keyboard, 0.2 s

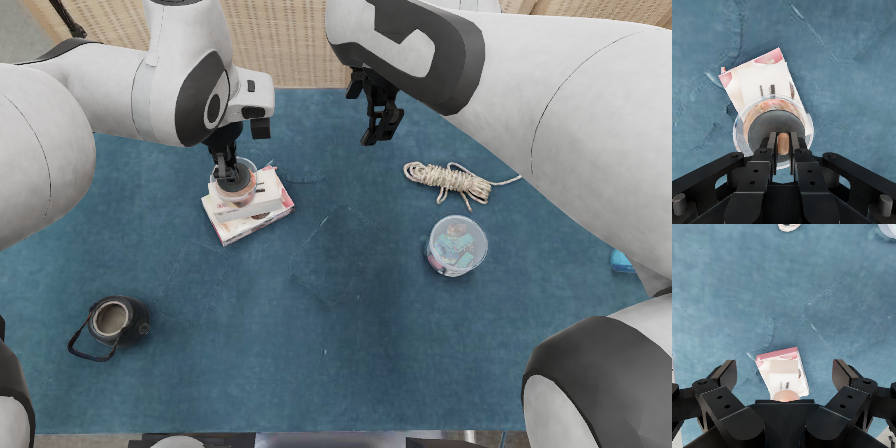R 43 619 426, -29 95 -8, 25 0 -97, 85. L -172 682 364, -2 99 -12, 11 -12 -99, 10. Camera 850, 1 93 36, 100 -1 0

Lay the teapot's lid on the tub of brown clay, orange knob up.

L> x5
